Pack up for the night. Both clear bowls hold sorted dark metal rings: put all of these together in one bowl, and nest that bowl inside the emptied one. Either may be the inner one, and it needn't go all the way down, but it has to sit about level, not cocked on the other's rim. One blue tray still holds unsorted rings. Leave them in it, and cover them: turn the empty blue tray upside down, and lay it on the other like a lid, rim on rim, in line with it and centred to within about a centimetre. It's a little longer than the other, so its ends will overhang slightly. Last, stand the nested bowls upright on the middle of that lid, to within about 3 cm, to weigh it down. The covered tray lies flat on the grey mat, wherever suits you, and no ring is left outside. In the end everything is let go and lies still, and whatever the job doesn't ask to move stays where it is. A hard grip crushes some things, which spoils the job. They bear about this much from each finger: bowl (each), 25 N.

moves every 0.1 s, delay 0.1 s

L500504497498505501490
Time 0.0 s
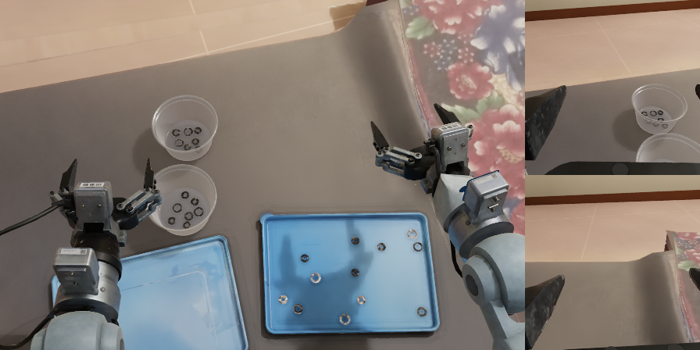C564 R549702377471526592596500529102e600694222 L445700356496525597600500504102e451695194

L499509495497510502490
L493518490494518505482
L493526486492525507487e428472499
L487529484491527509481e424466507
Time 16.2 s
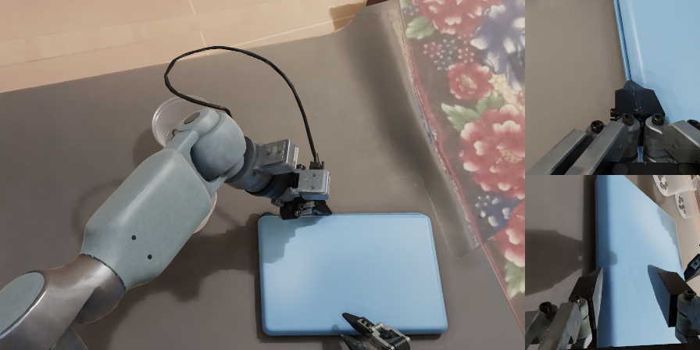C564 R530748305441550563499421562040e615670187 L527753353563578499491506401000e438668280

R502498504
R502498504
R501499503
R501499502
R501499502
R501499502
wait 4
R500498501 L501500498
R500498501
R500496501
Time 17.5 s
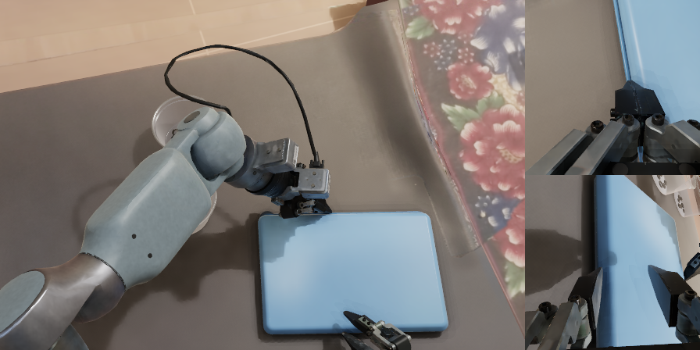C564 R530748306441550563499421562041e615670187 L528752354563578499491507401000e438668281

R500495501
R500495501
R500496501
R500496502 L499501499
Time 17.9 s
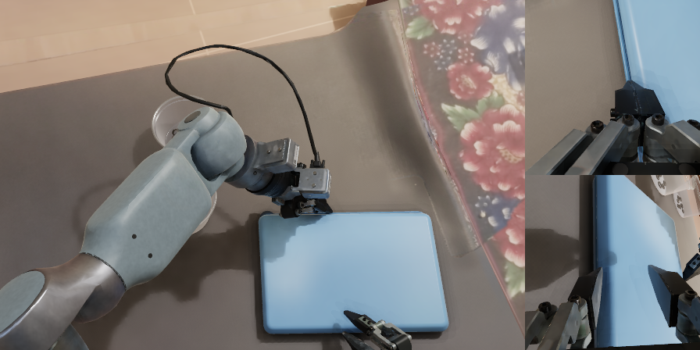C564 R530747306441550563499421562041e615670187 L528752354563577500491507401000e438668281

R500497503 L499501500
R500497504 L499501501
R500498504 L500500501
R500498502
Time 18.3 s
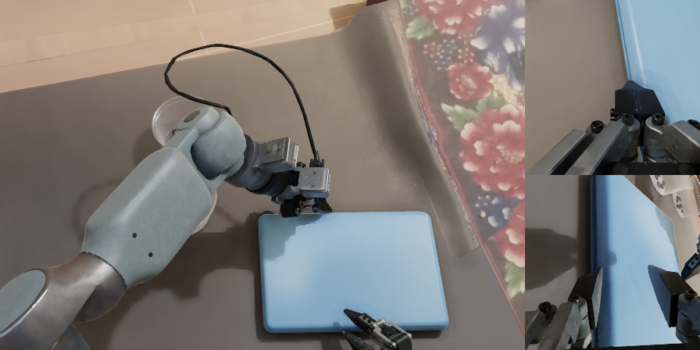C564 R530747307441550563499421562041e615670187 L528752355563578500491507401000e438668281

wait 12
R500500501
R500501501
R500502500 L500501499
R499502500
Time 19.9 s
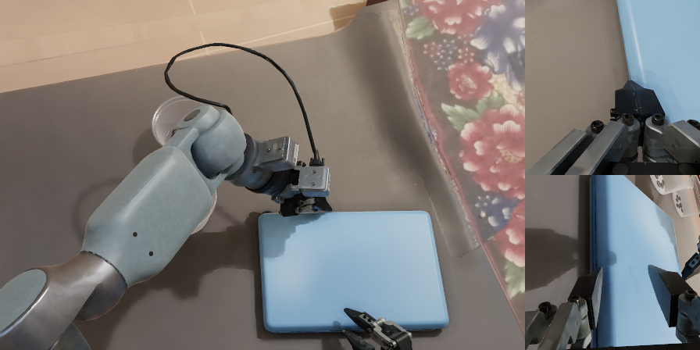C564 R531747307441550563499421562041e615670188 L528752355563578500491507401000e439668281

R499501499 L500501500
R499501498 L500501501
R499500495 L500500503
R499500492 L499500505
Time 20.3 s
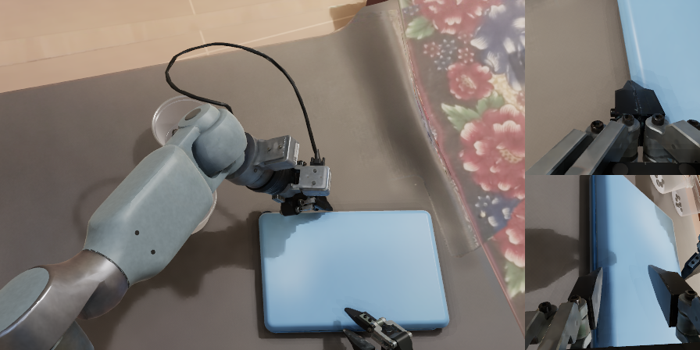C564 R531747307441550564500421561041e615670188 L528752355563577499490506401000e440668282

R498500493 L498500505
R498501494 L497500506
R498502495 L497499505
R498503495 L497499505
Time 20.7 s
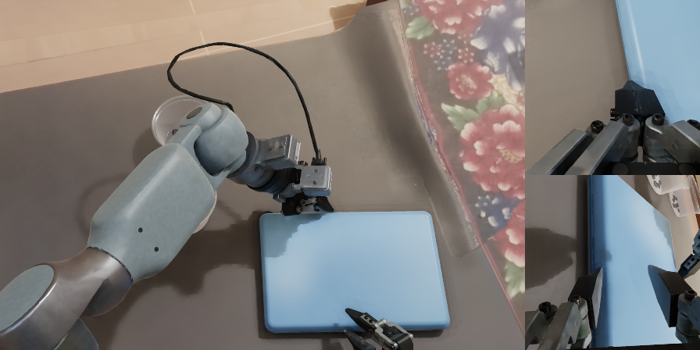C564 R531746307441549565500420560041e615669187 L528753355563577498490506401000e440667282

R498503495 L497499505
R498503494 L497499505
R498503495 L498498505
R498502497 L498499504
R499501498 L498499503
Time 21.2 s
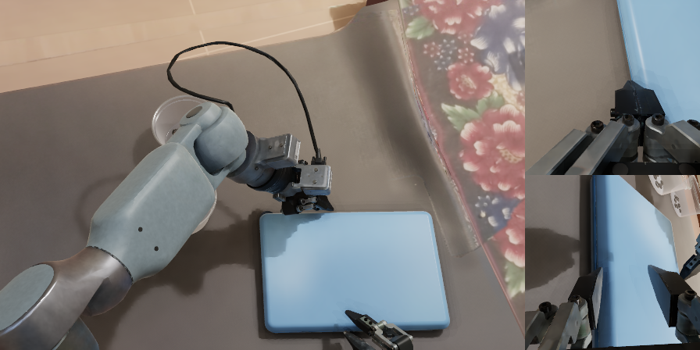C564 R531747306441550564500421561041e615669187 L528752355563577498490506401000e440667282

L498500502
hold
hold
hold
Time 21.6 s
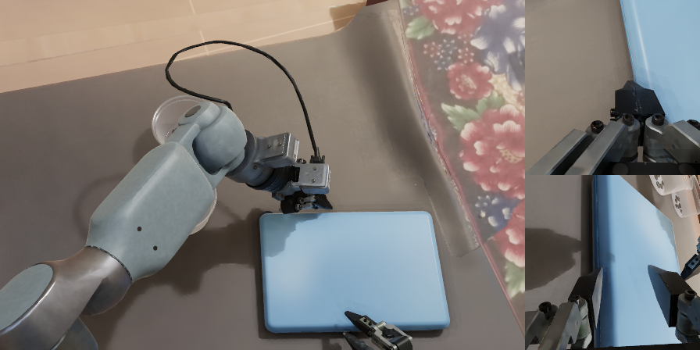C564 R531747306441550564500421561041e615669186 L528752356563577499490506401000e439667282

hold
R500496499 L490487504500497499500
R500491499 L479475508500494499500
R499479505497503504500 L464465512500488497500
R499470510494505506500 L458462512499484495500
R492466523490509511495 L451466511499481495500
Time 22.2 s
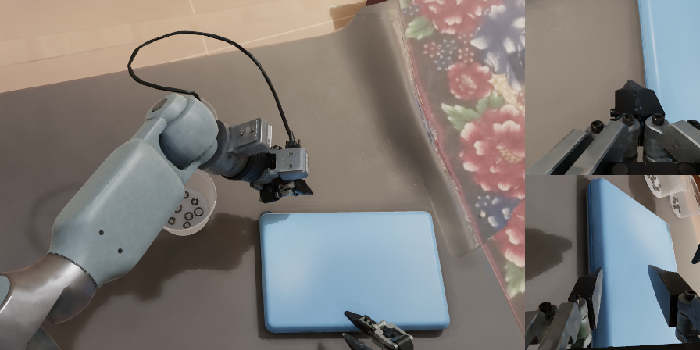C564 R530743305441551563504424565041e614669186 L516743360565576507504506400000e429666277

R486467532487512516495 L452470510499480494500
R478471542486514518492 L451475510498480494514
R474477546484514518494e475539534 L449479511498479494509
R467482548484514518491e476541545 L447482512498478494516
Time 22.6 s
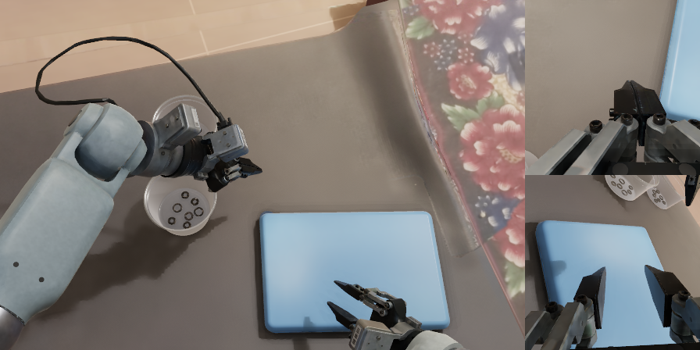C564 R521732319441552562535448578032e603680192 L492730365565571527538501407008e413665263

R464487547485512517494 L446486510498478495509
R459493545485512517500 L446490511498478495516
R459495547486512516500e463530550 L446492512499478494511
R456499546486511515500e468524553 L445496512498478494507
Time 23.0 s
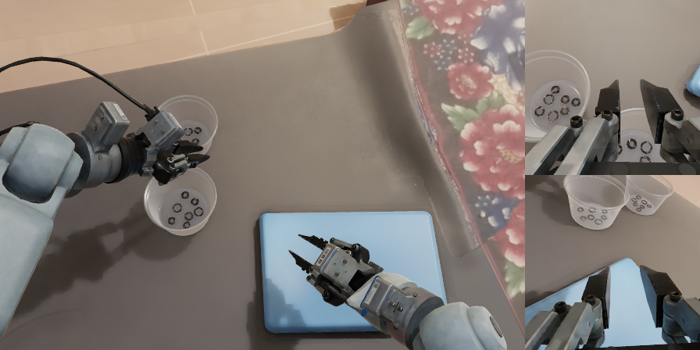C564 R505728336439552560559479578027e587693209 L470726371558567546565495424024e406666250

R457503546487511514500 L443499512498478494500
R453506545487510514500 L444502514498477494500
R453510545487510513500e472510554 L443507514497477495500
R456515544489509511500e490506559 L447513514497478495500
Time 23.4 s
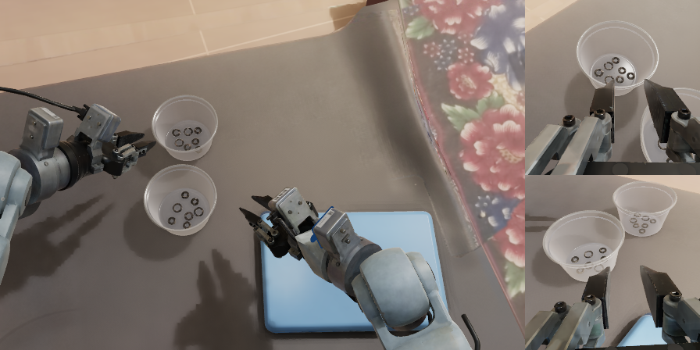C564 R486729353438551560572507569027e573699227 L447726376546564561585487450025e405668242

R457521539491506508500 L450516515498478495500
R471522527494503504500 L467517510498484495500
R481517518497501501500e499499530 L482515506499490496500
R492511509e504499516 L493508503500495498500e499499500
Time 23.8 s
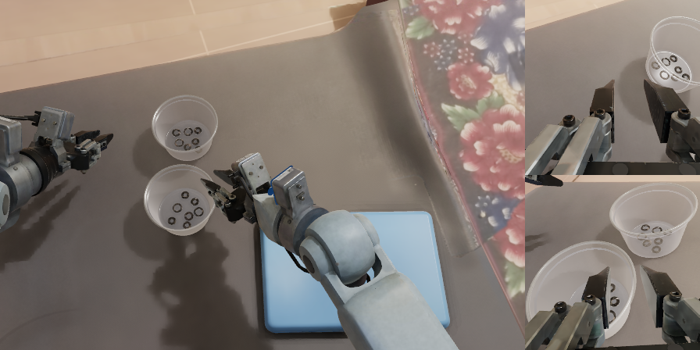C564 R472736364437552558575520563027e569700243 L432731381534563570594482471025e407671240

R499505504 L499503500e496496500
R501501502 L501502499
R502500502 L502500500
R502500502 L502500500
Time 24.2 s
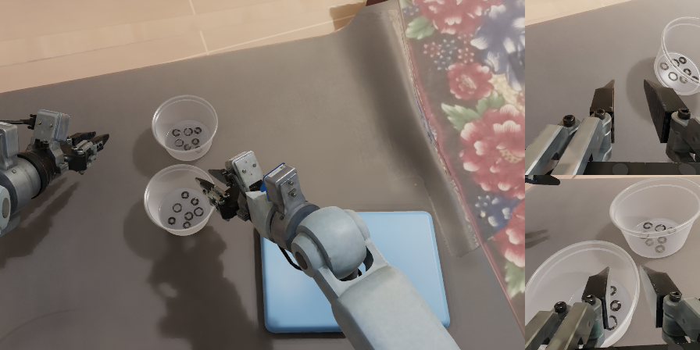C564 R472737365437552558575519564027e570700246 L431732381533563570594481473025e406671240

R502500501 L502500500
hold
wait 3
R496510504
R493520508
